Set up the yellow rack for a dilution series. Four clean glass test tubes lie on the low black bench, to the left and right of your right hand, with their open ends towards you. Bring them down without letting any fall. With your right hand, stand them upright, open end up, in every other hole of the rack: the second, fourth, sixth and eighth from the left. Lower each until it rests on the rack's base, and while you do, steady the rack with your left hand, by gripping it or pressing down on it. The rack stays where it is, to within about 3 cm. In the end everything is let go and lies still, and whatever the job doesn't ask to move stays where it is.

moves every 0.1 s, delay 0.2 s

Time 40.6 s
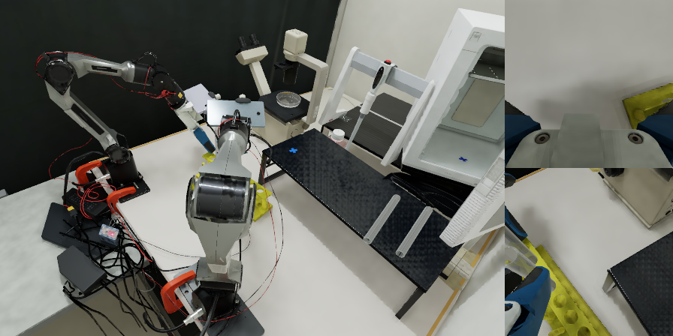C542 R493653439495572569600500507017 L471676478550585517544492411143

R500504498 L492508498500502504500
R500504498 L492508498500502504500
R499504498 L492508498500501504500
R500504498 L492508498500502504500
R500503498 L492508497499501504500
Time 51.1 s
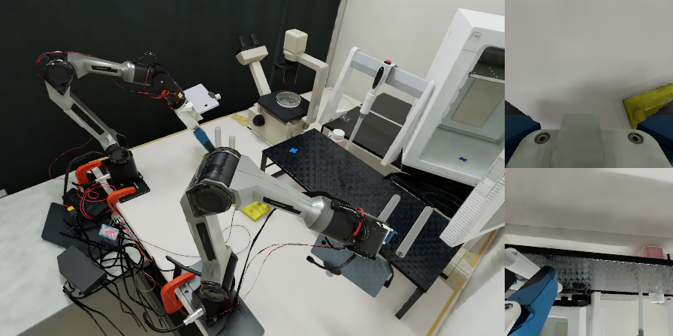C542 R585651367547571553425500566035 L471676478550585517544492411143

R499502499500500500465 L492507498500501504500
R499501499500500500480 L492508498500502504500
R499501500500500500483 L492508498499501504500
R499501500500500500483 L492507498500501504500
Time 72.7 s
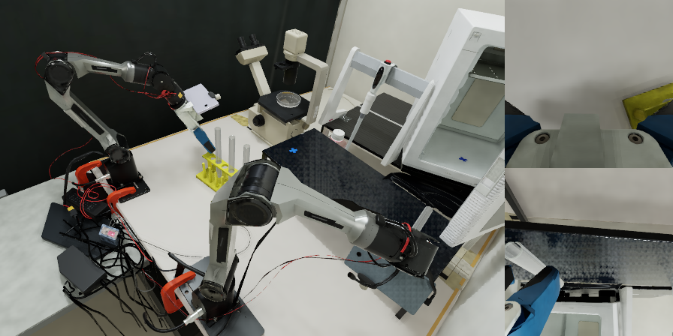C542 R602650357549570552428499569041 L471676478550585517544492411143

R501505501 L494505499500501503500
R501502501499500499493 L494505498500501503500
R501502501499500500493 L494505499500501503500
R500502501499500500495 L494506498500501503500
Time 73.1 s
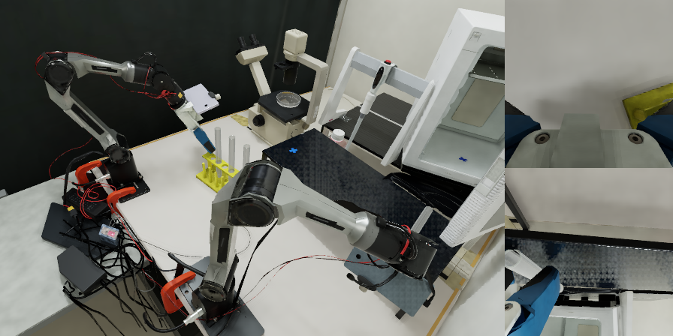C542 R602651357549571551428500569038 L471676478550585517544492411143

R500502502 L493506498500501503500
R500502501 L493506498500501503500
L494505499500501503500
R499502500500500500466 L494505499
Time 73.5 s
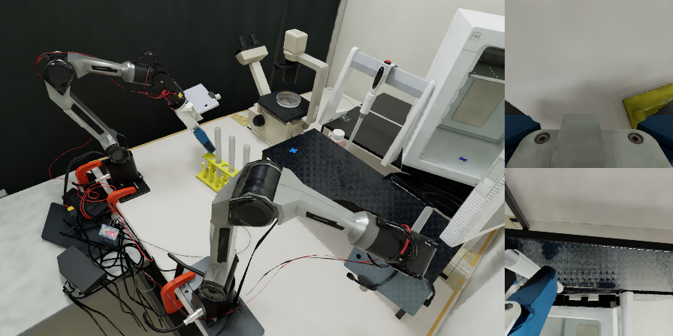C542 R602651357549571551428500569034 L471676478550585517544492411143

R499501500500500500466 L494505499500501503500
R499501500500500501481 L494505499500501503500
R499501500500500500483 L494505499500501503500
R499500500500500500483 L493506498500501503500
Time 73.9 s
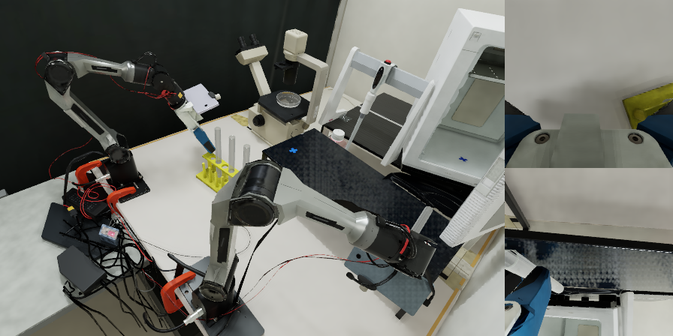C542 R603652357549571551428500569017 L471676478550585517544492411143

R499500500500500500483 L493506498500501503500
R499498500 L494506498500501503500
R499496500 L494505499
R499492500 L494505499
R499487500 L494505499500501503500
R500487500 L494505499
R500488500 L494505499
R501489500 L494505499500501503500
R501490500 L494505498500501503500
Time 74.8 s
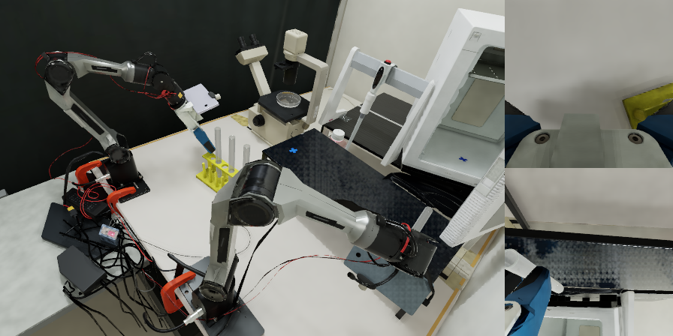C542 R602651357548571551429499570017 L471676478550585517544492411143

R501489500 L494506498500501503500
R502489500 L493506498500501503500
R502491500 L493506498500501503500
R502494500 L494505499500501503500
R501497500 L494505499
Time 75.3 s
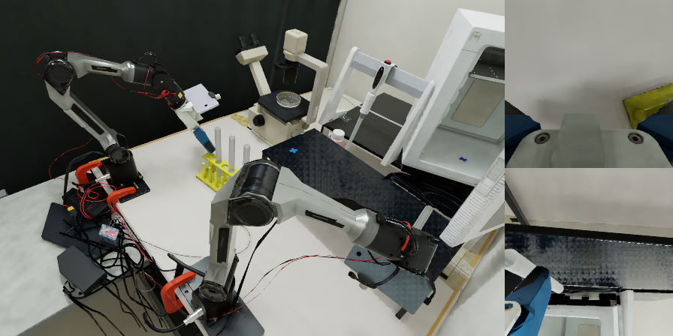C542 R602650357549571550428500570017 L471676478550585517544492411143

L494505499
L494505499500501503500
L494505499500501503500
L494506498500501503500
R495495503502503503490 L493506498500501503500
R489491506504506505490 L494506498500501503500
R480488514507511510490 L494505499500501503500
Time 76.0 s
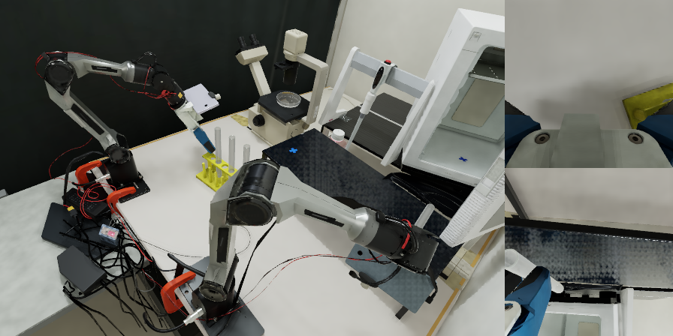C542 R602649357549571550428500570017 L471676478550585517544492411143

R473488520509514513490 L494505499
R468492523510516516490 L494505499500501503500
R466494523511516517490 L494506498500501503500
R467495522511517518490 L494506498500501503500
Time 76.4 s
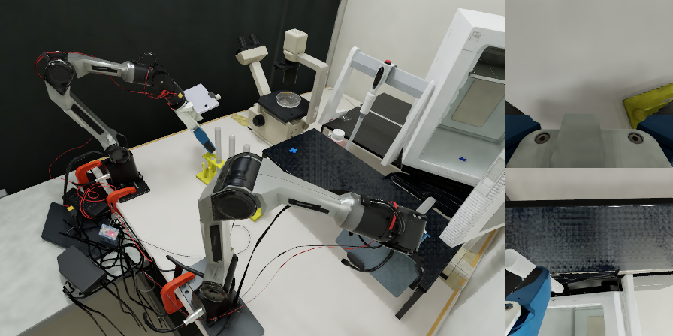C542 R597643362549571550438489577017 L471676478550585517544492411143

R467495522511517518490 L494506498500501503500
R467494522511517517490 L494505499500501503500
R467494521510518517490 L494505499500501503500
R466494520510518517490 L494505499500501503500
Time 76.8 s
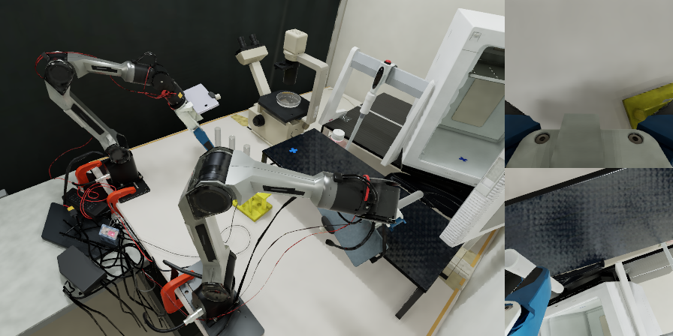C542 R586638370545574550456469585017 L471676478550585517544492411143

R466494519511518517490 L494506498500501503500
R466494519511517517490 L493506498500501503500
R467495519511517517490 L493506498500501503500
R467495518510517517490 L494505499500501503500
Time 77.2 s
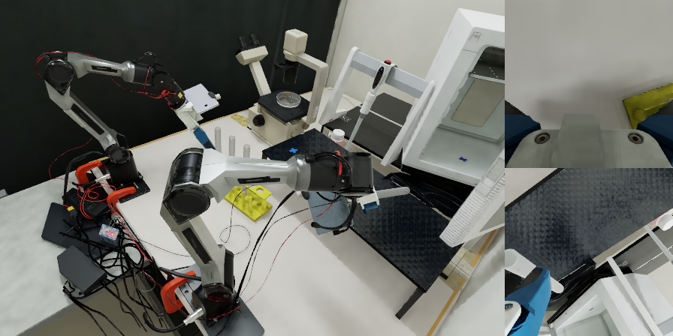C542 R575634378542575551480453586017 L471676478550585517544492411143

R468494517510518517490 L494505499
R468493515510518517490 L494505499
R469492515511518516490 L494505498500501503500
R470489514511517516490 L494505499500501503500
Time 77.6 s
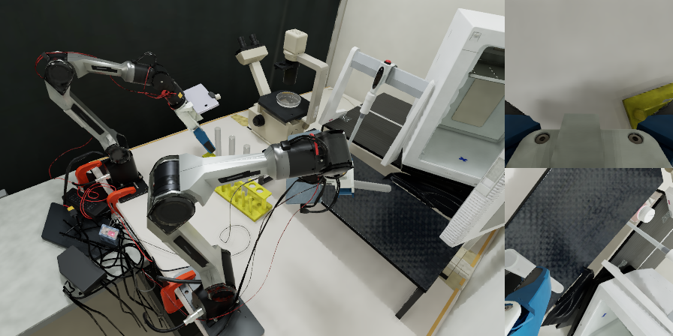C542 R564630385538576552506442581017 L471676478550585517544492411143

R471488514511517515490 L494505498500501503500
R472487514510517515490 L494506498500501503500
R472487513510517515490 L493506498500501503500
R473487512511518516490 L494506498500501503500
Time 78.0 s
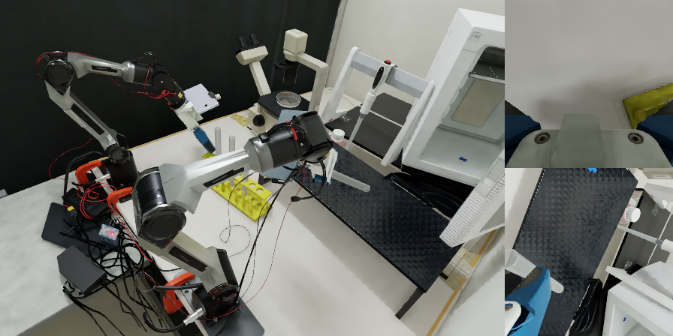C542 R552627391534576555531436570017 L471676478550585517544492411143

R474487512511518516490 L494505499500501503500
R475487512511517516490 L494505499
R476487511511517516490 L494505499500501503500
R477489510510517516490 L494505498500501503500
